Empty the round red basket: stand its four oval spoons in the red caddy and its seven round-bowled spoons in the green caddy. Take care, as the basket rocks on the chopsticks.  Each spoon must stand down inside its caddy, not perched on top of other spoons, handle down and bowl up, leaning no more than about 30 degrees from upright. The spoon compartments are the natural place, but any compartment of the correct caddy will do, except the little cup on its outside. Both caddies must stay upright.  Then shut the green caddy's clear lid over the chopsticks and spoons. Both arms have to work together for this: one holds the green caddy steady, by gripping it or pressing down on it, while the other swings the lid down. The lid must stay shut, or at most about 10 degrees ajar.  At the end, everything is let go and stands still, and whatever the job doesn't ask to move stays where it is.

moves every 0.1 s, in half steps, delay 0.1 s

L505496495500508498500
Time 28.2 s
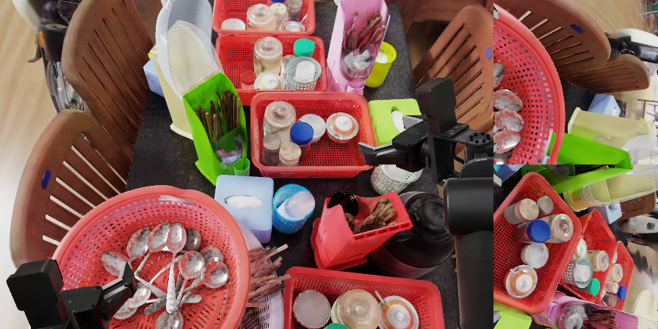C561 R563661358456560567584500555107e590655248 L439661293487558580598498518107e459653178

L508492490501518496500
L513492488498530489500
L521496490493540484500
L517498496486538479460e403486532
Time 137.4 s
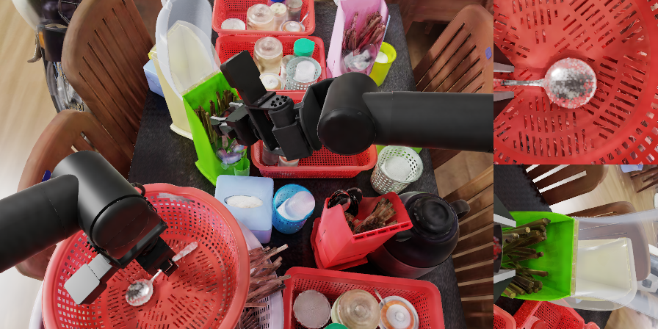C561 R489663368448564557572498569043e595599310 L463694300515599496429513569021e414596258

R503572497e490548490 L500506500
R501562494 L502502500500500500479
R503550497 L502502500500500500479
R502538498 L500500500500500500489
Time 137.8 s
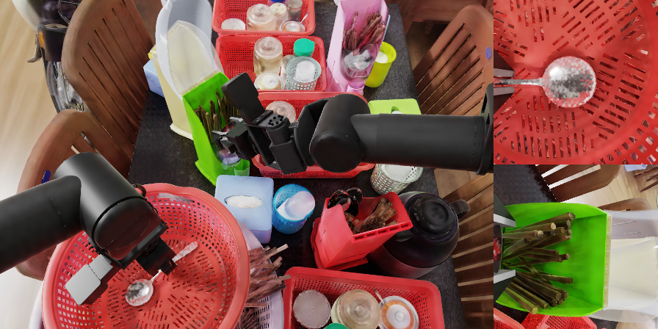C561 R489675368448564556572498569043e592606309 L463694300514599496429513569010e414596259

R502530498 L500500500500500500492
R501518496500500500514 L500490498500500500492
R503508497500500500512 L500480498500500500492
R503504497498500498508 L500460502
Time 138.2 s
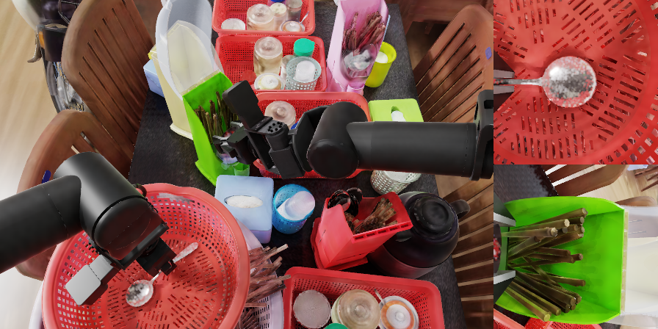C561 R489679368448564557572498569049e591608308 L463693300514599496429513569009e414595258

R503504497 L498444502
R506492491 L498432502
R509478486 L496428499
R516456475 L503416503500496498492
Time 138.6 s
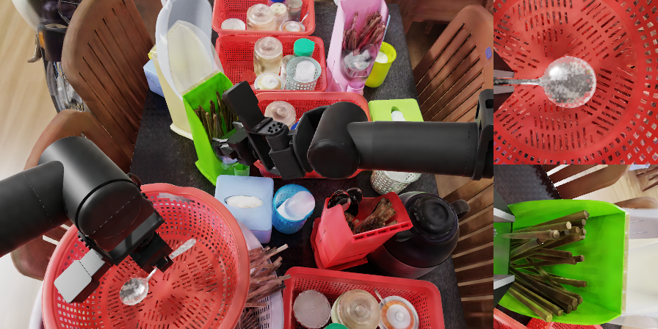C561 R490678367448564556572498569053e592607308 L463683299514599496429514569009e413590258

R520438465 L509408506500494498492
R521426451503496503500 L517426516494474490492e503446503
R523422444507492504500e562484481 L522448519485456482492e505458503
R524426436509488504511e565488475 L514466521483448486492
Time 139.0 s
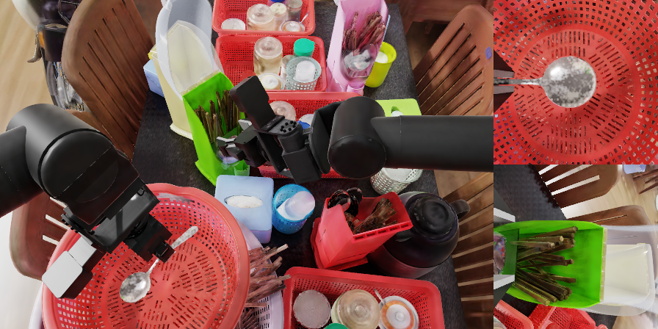C561 R493667361447563557572498569053e600603307 L467668299520598494424520562009e412582257

R523426433513486505511 L516472522483448486492
R523432431515484505507 L516476520480448489492
R522432429517482506500 L514476519479448491492
R522434427519482506500 L512478521477448495492
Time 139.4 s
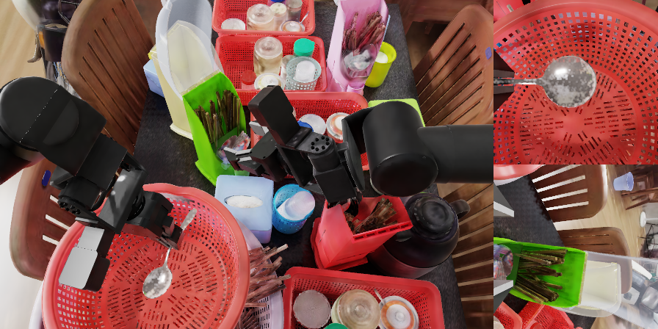C561 R498650346439555557564492576063e614599301 L472661303535593490409537520009e413577258

R521434425519480506500 L510482519476446497492
R521440423519478506500 L512484521474446498492
R521442423521478509500e556490449 L513482517471448500492
R520450418521478509500e553492446 L512482521469450499492
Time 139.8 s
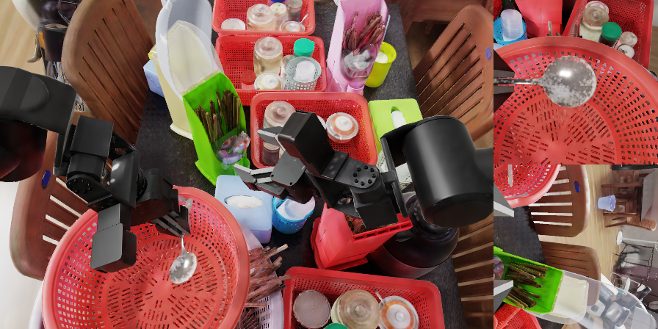C561 R502637331428543554553483583063e625595293 L476656307543589488411540476009e413574258

R520454418521478509500 L514480519466450499492
R512464427519480506500 L515482526462452496492
R507474438517484506500 L516480528461456491492e505518507
R496488460507490504500 L521478537463458480492e502540509
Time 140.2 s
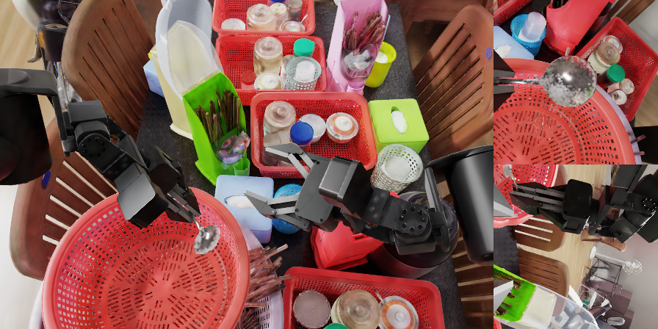C561 R505627317418529549541471587063e634593284 L479651312551584482429530437009e415573259

R488502479 L528476541466460468492
R490504492 L531478544477468464492
R497502495 L540478542486476462492
L538482531493486474492
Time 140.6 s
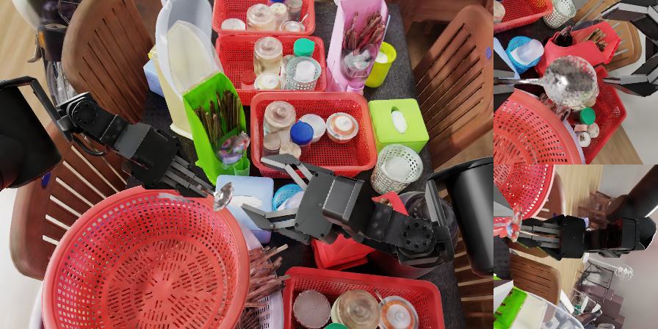C561 R503626313416528547539471587063e634593284 L485646321573565481454527415009e416581261

L531490519499492485492
L518490510499498494492
L505498503
hold
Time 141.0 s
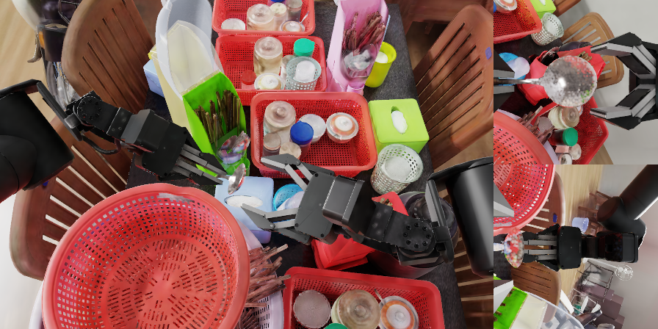C561 R503626313416528546539471587063e634593284 L490644324580558484461529413009e417585263

hold
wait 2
R486506507500500498500
R474514517498498498500
R467514521498498498500
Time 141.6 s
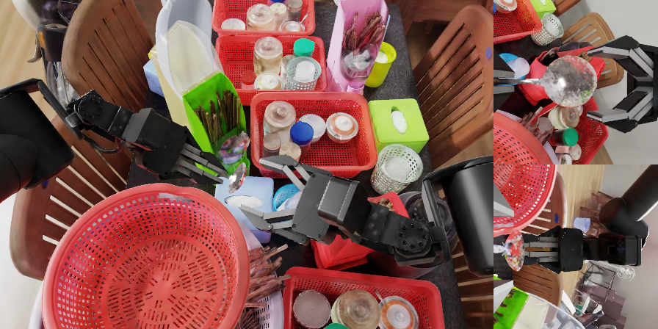C561 R502627313416529546538471588063e632594286 L491644324580558484461529413009e418585263

R468514524
R473506519500498498488
R482504515500500498488
R490500508502500500472
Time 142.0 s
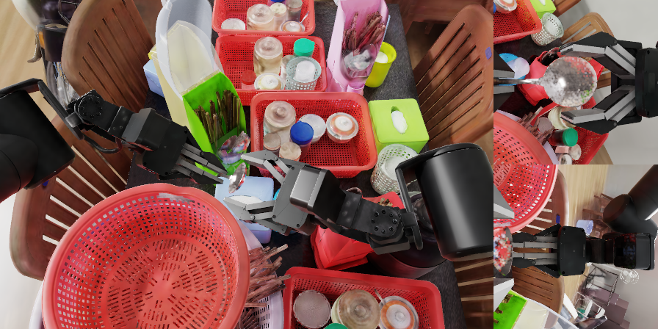C561 R497630317416531545537471588060e627596291 L491644324580558484461529413009e418585263

R495500503500500502478
R498500502500500500486
R498500502500500500489
R498500500500500500489
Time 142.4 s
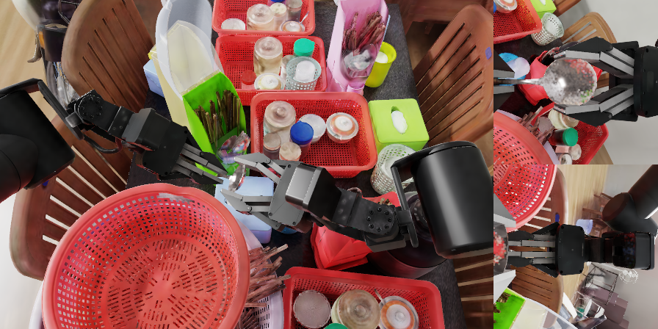C561 R496630317416530546537470588043e626597292 L490644324580558484461529413009e418585263

R498500500500500500489
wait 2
L500498500500500498520
L500498500500500498520
L498498500500498500516
L496500499500498500505
R507490506498502500490 L485494505500494500500
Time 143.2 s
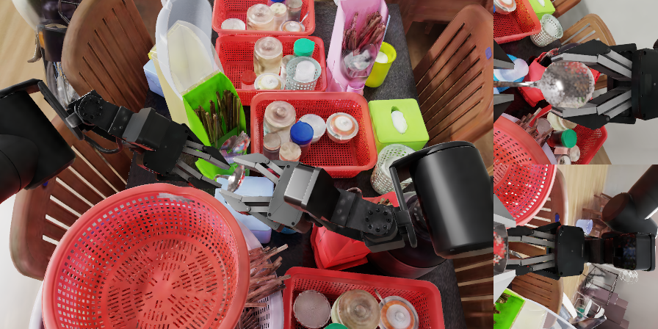C561 R495630317416530545537470588043e626597292 L491643324581557484462529412027e417585262

R514480509497506497490 L473490510498488498500
R510478537491514494490 L458492524493472492500
R503484562488520491490 L450498532490460490500
R492498594484526488490 L446514539488452489540
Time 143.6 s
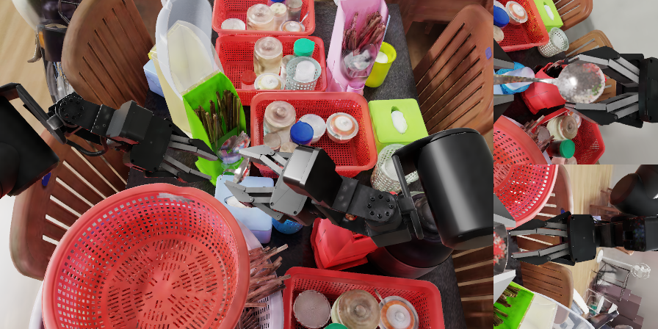C561 R497628322421537549542475587043e625595294 L485642328584554494476528407027e414585259

R486510610482528490490 L447524546488448487540
R481518615479528491490 L449538546487448487540
R481528613477528493490 L453546545487448487540e478538469
R480534610479526495490e433526533 L461554547487448487534e485544474
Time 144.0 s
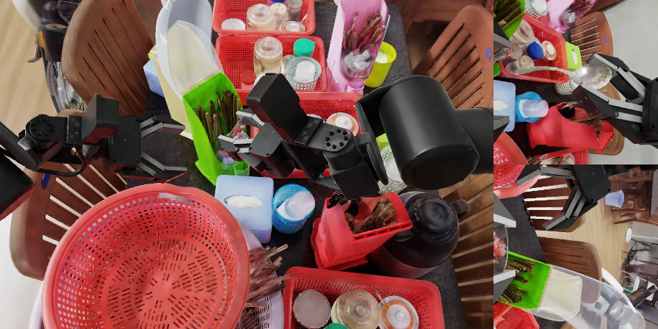C561 R495632343435552556557485581043e614594302 L474647339585546523515521403075e408588253

R482542609478524497490e432530528 L465556550487448485520
R485548587476520499490 L472564551487448485507
R488548571480516500490 L476568552487450487500
R492540545488510499490 L494564548488458489500
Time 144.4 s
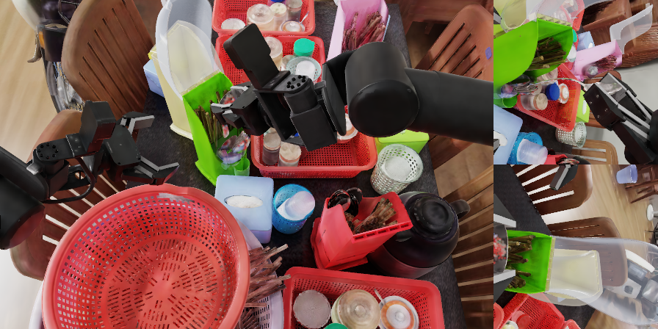C561 R491641362445562556569496573043e602598308 L467658351575541552553509416102e407596250

R497534524494506499490 L509556545490464490500
R498520508 L515540532493478492500
R500508502 L518528522497490497500
L507512514
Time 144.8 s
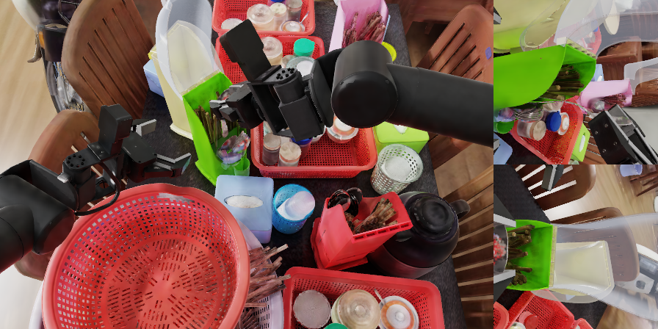C561 R490646366447565555571499570043e598600309 L467668358566540564570501428102e411602253

L503504503e501510496
Le497508493
hold
hold
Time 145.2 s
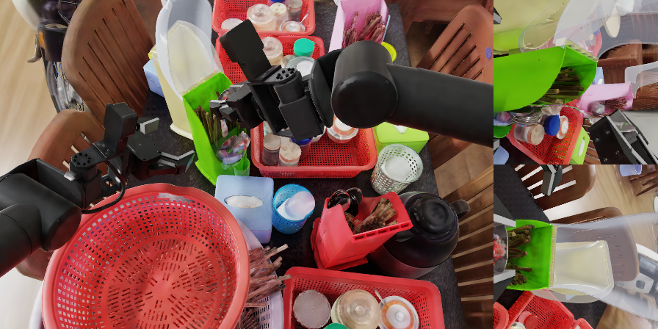C561 R490646367447565555571499570043e598600309 L469669361564540565571501430102e413604254

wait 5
R500510500
R502520502
R502536500
R500546500
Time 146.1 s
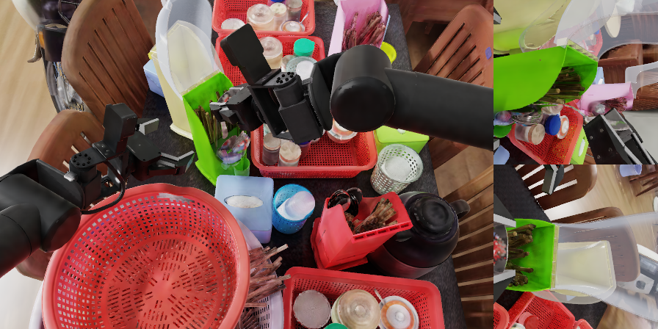C561 R490649367447564555571499570043e598601309 L468669360564540565571500430102e412604253

R500560500
R500566500
R500572500
R500572500
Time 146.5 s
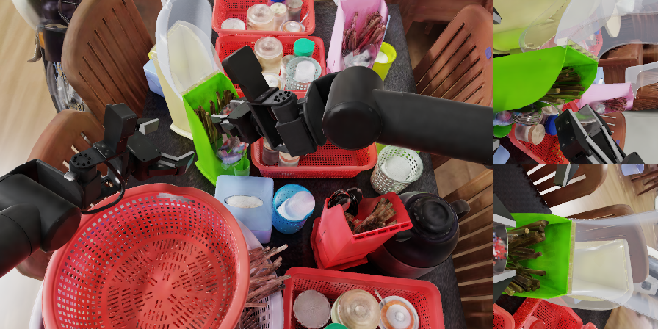C561 R490660367447564555571498570043e596606307 L468669360564540565571500430102e412604253

R500570498e488542487
R502570498e487542485
R500558498
R502546500
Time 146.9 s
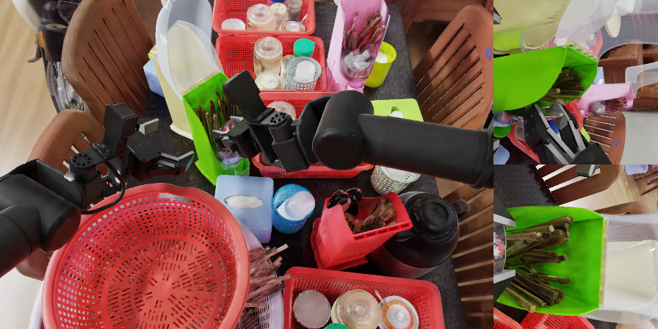C561 R490673367447564555571498570043e594613305 L468669360564540565571500430102e412604253

R500534500
R500526500
R502514500498502500514
R502504500498502500512
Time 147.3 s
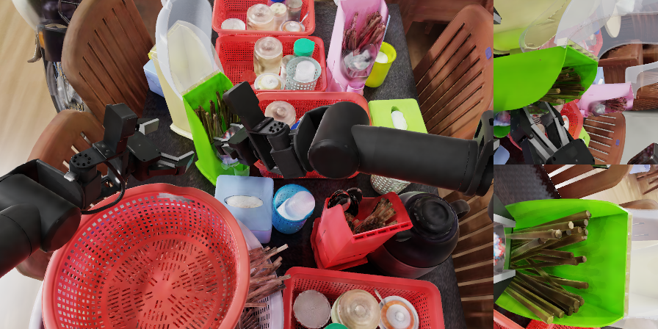C561 R489679367447564555571499570044e592616304 L468669360564540565571500430102e412604253

R502502500500500500508
R504502501
R511484498500504502500
R515466495499506504500
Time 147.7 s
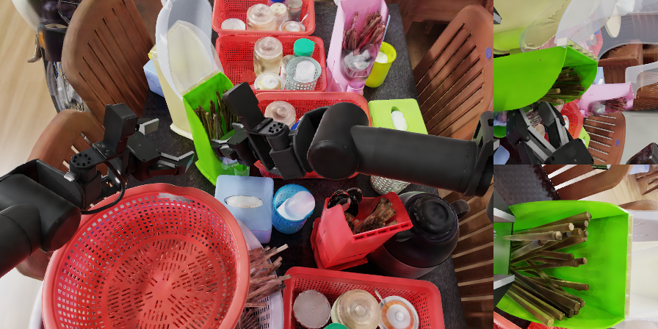C561 R489679367447564555572500570053e593616304 L468669360564540565571500430102e412604253

R518438504499520516500
R516422510496534526500
R517414518493544533517
R515412524490548537517e511534476
